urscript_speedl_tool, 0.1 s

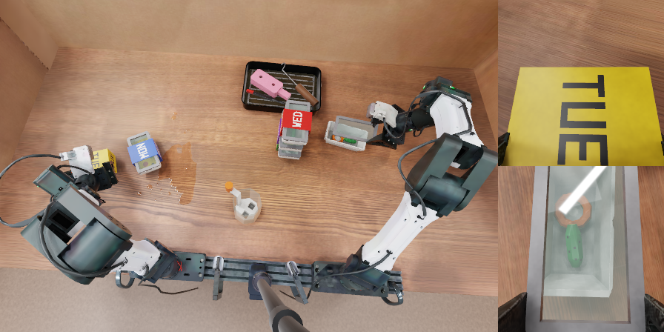R 394 768 417, -45 87 21, 29 -8 95, 70. L -442 800 306, -20 65 74, 97 0 26, 81. Camera 858, 1 93 37, 100 -1 0

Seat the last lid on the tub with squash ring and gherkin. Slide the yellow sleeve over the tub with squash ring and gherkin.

speedl(in_tool([0.003, -0.002, 0.024, 0.00, 0.00, 0.00]), a=5) # right
rq_move(73) # right
speedl(in_tool([0.000, 0.000, 0.000, 0.00, 0.00, 0.00]), a=5) # left
rq_move(148) # left
